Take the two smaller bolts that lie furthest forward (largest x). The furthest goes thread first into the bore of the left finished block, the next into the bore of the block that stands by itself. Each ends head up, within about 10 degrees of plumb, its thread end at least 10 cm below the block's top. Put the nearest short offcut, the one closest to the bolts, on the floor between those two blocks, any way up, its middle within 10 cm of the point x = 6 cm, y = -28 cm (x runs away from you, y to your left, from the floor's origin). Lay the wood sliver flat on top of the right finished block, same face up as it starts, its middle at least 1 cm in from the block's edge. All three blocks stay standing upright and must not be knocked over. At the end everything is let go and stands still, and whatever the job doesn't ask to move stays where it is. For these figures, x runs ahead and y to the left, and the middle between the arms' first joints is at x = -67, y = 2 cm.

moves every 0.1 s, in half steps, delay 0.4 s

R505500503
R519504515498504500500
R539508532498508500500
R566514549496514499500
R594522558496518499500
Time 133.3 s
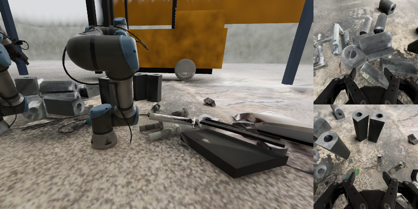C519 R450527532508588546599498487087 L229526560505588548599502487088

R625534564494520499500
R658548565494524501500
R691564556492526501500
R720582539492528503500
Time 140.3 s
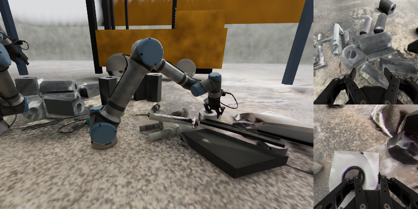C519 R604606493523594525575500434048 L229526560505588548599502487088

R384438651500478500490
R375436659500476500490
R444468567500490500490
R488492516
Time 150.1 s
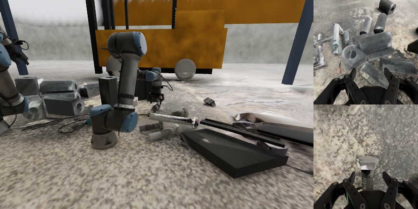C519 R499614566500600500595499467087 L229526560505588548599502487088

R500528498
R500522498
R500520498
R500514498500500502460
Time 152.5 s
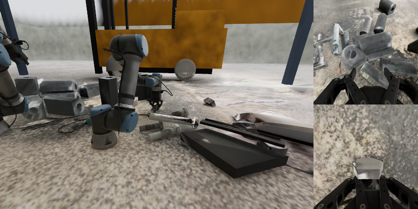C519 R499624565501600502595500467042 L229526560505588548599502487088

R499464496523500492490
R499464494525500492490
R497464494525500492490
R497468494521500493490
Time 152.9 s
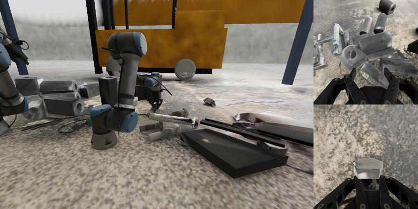C519 R499621564503599510595500467042 L229526560505588548599502487088

R497468492521500493490
R497468492521500493490
R497464490525500490490
R497470492521500493490
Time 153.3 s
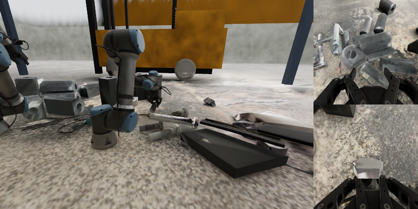C519 R498615563508597524594500467042 L229526560505588548599502487088

R497470490521500493490
R496470488521500493490
R496466484525500492490
R496470488521500493490
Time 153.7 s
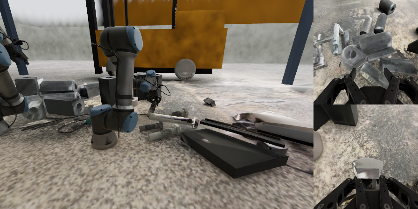C519 R498610561513592536594500467042 L229526560505588548599502487088

R496472486521500493490
R496472486523500492490
R495468483527500490490
R496472484521500493490
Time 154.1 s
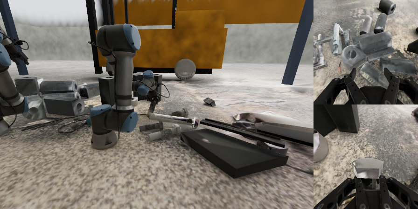C519 R497606558517586548594500467042 L229526560505588548599502487088

R486476488519490493490
R479478493517480495490
R477480495516478496490
R479482493516478498490
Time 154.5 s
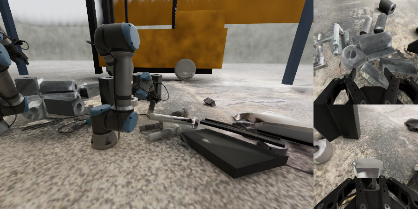C519 R496602555521578559594500467042 L229526560505588548599502487088

R478482491518476497490
R480484491516478498490
R482484491516478498490
R482484489516478498490
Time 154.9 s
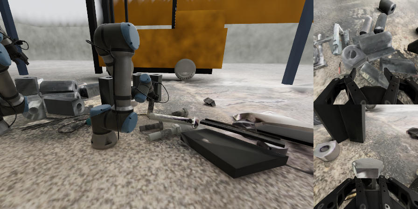C519 R492599553516572568597500477042 L229526560505588548599502487088

R481482485518474497490
R481482485518474499490
R485482482518474499490
R487480484518476501490
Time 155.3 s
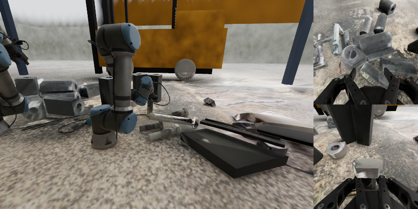C519 R489597552506565576600500491042 L229526560505588548599502487088

R487482484516478500490
R493486491510486500490
R493482491512484500490
R494478487514480502490
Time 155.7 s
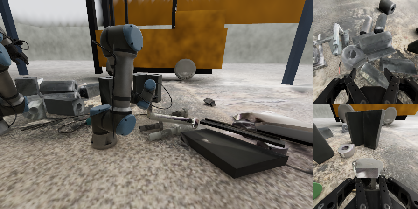C519 R485595548494556582600500507042 L229526560505588548599502487088

R493472481519474503490
R493472479519474503490
R495470481517476504490
R495468483517476504490
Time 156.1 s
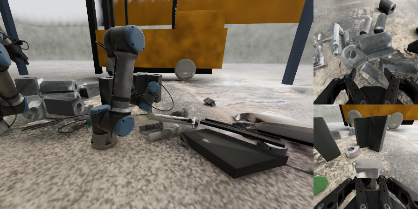C519 R484593546484551585598501518042 L229526560505588548599502487088

R498472488512484502490
R499482494508492501490
R500492498
R498494500
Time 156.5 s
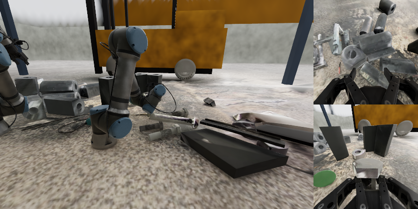C519 R483589542469541586594501533042 L229526560505588548599502487088

R498492500
R498492500
R498494500
R498494500
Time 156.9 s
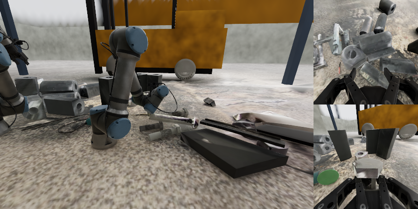C519 R483587541465538585593500538042 L229526560505588548599502487088

R498492500
R498492500
R498492500
R498494500
R498494500
R498494500
R500496500
R500496500
R500496500
R498496500
R498496500
R500496502
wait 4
R502484510
R512448537506500501490
R521394574515502504490
R526342603523504507490
R514298615528504508490
R499272611530502510490
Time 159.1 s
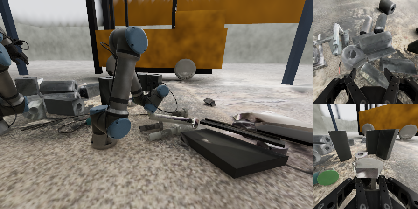C519 R483585542464537586592500538042 L229526560505588548599502487088

R484266594530498512490
R475280573528496512490
R469318547522494511490
R476380526513496508490
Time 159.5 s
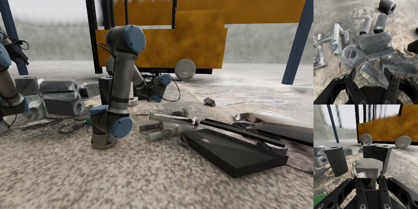C519 R486556560465523591593499537042 L229526560505588548599502487088

R489446510507500503490
R498486502
R502496500
hold
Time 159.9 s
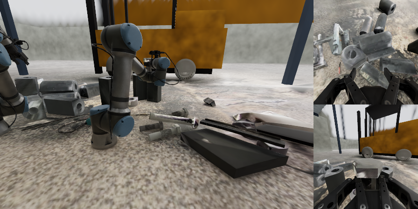C519 R482519572461506592592500539042 L229526560505588548599502487088

hold
hold
R502496510
R504492540
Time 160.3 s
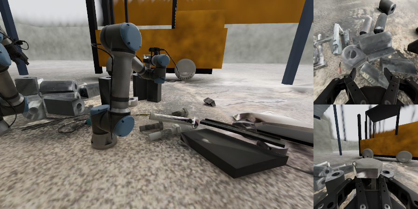C519 R481515573461504592592500539042 L229526560505588548599502487088

R505486584500498500490
R502482629
R493478665500496500490
R478476689
R463478706500496500490
R441484711500496500490
R423490710500496500490
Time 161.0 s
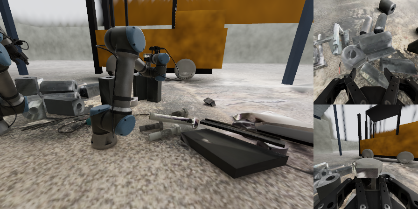C519 R481512590460504591592500540042 L229526560505588548599502487088

R409492696500496500490
R400496677
R400500651500496500490
R408504623
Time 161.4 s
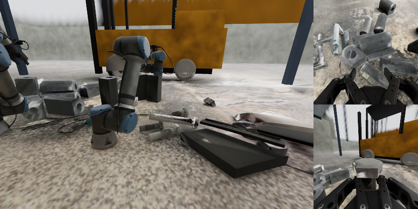C519 R473508627457504590590500543042 L229526560505588548599502487088

R427502590
R454500554
R479498523
R497496507
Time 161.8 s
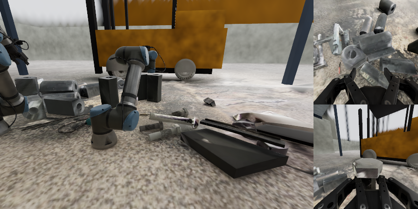C519 R455508658455504589589500545042 L229526560505588548599502487088

R502496502
R502496500
R502496500
R502496500
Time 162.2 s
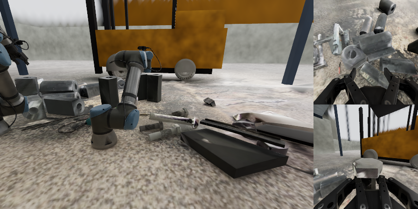C519 R447509667454505589589500546042 L229526560505588548599502487088

R502494500
R502494500
R502494500
R502494500
R502494500
R502496500
R500496500
R500496500
R500508498
R500520498498498498490
R500530498
R500532500
R500538500
R500540500
R500540500
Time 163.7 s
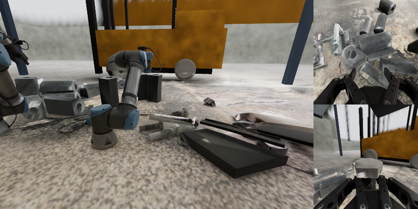C519 R447510667454505589589500546042 L229526560505588548599502487088

R502538502
R502538502
R502540500
R500536500
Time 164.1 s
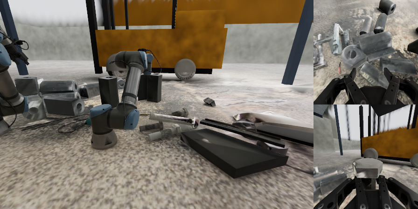C519 R447516667454505589589500546042 L229526560505588548599502487088

R500536500
R500536502
R500540500
R500540500
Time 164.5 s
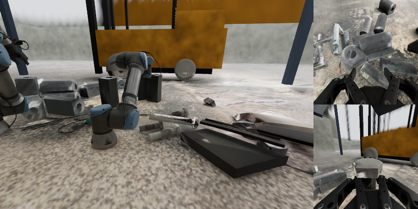C519 R447522667454505589589500546042 L229526560505588548599502487088

R500540500
R500540500
R500540500
R500536500
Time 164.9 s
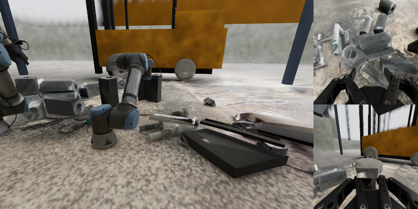C519 R447527667454505589589500546042 L229526560505588548599502487088

R502536502
R502534500
R502534500
R500532500
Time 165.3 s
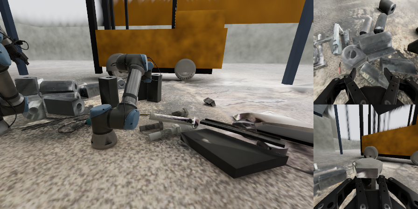C519 R447533667454505589589500546042 L229526560505588548599502487088

R500528500
R500526500
R500524500
R500524500
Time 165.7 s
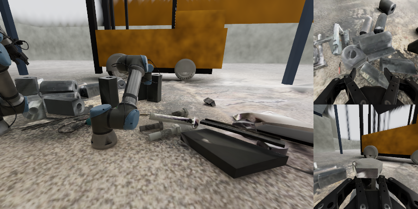C519 R447538667454505589589500546042 L229526560505588548599502487088

R500522500
R500520500
R500518500
R500518498
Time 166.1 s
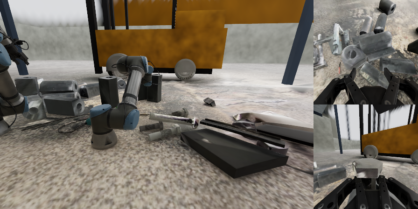C519 R447542668454505589589500546042 L229526560505588548599502487088

R500516498
R500516500
R500514500
R500514500
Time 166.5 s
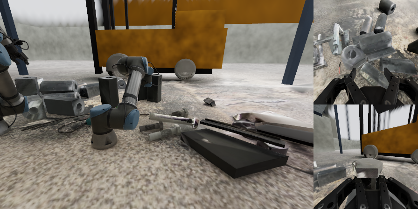C519 R447544668454505589589500546042 L229526560505588548599502487088

R500510498
R500512500
R500512500
R500512500
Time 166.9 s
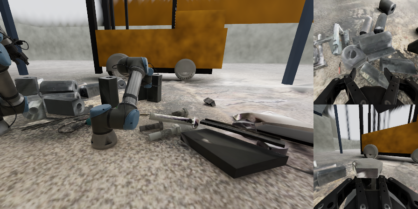C519 R447546668454506589589500546042 L229526560505588548599502487088

R500510500
R500510500
R500512500
R500510498
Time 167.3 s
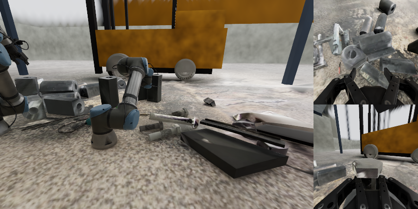C519 R447547668454506589589500546042 L229526560505588548599502487088

R500512498
R500512498
R500510500
R500510500
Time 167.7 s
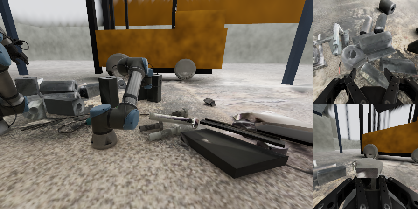C519 R447548668454505589589500546042 L229526560505588548599502487088

R500508500500500500540
R500506500500500500540
R500506500500500500540
R502506500500500500538
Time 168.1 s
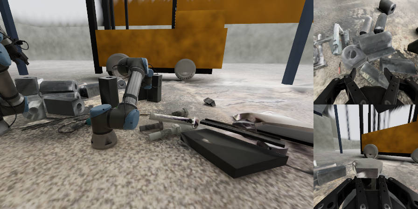C519 R447549668454505589589500546042 L229526560505588548599502487088

R500500500500500500526
R500500500500500500515
hold
R506498499
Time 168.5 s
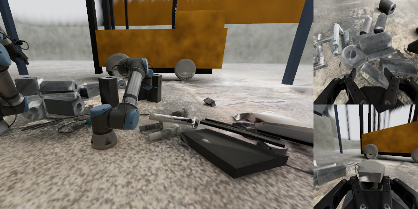C519 R447550668454505589589500546066 L229526560505588548599502487088

R506500499
R506502499
R502504500
R502506500
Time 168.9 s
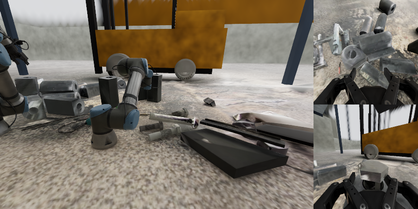C519 R446550668453505588588500547086 L229526560505588548599502487088

R502506500
R502508500
R500510500
R500512500
R500512500
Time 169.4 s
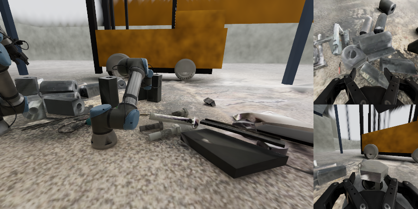C519 R446550668454505588589500546086 L229526560505588548599502487088

R502512500
R502510500
R502508500
R502508500
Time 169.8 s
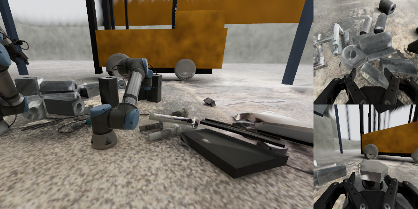C519 R446550668454505588589500546086 L229526560505588548599502487088

R502508500
R502506500
R502504500
hold
hold
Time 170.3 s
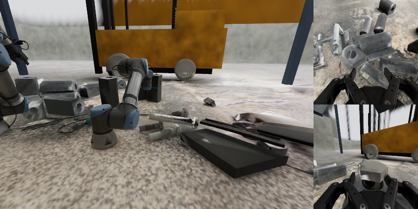C519 R446551667454505588589500546086 L229526560505588548599502487088

hold
R507498493498500498500
R520490471491498491500
R537482436479496485500
R547470396473492480500
R500500500500500500500
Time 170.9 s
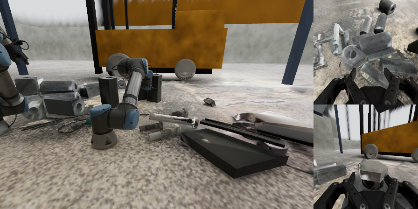C519 R446552667454505589589500546086 L229526560505588548599502487088

R500500500500500500500
R476534554510504511500
R507510479487498496500
R496504501
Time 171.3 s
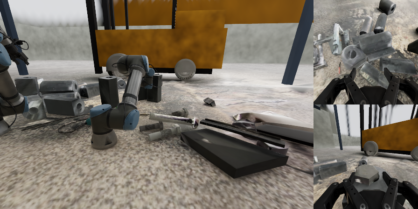C519 R451549660453514587588497547087 L229526560505588548599502487088

R499508494496498499500
R510502472489496494500
R523492438482494489500
R532484402476492486500
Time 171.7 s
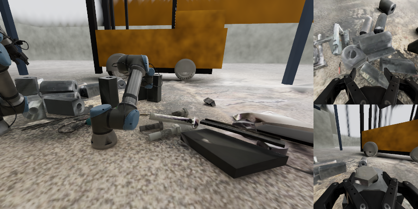C519 R450550663454511588589498546087 L229526560505588548599502487088

R532484376472490486500
R525490359472486488500
R517496358474486492500
R509500375479488495500
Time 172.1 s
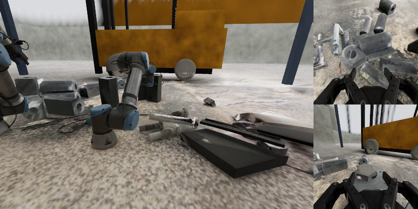C519 R453549656453519586587496548087 L229526560505588548599502487088

R501502417486492498500
R498504462492496499500
R497508490
R498508498
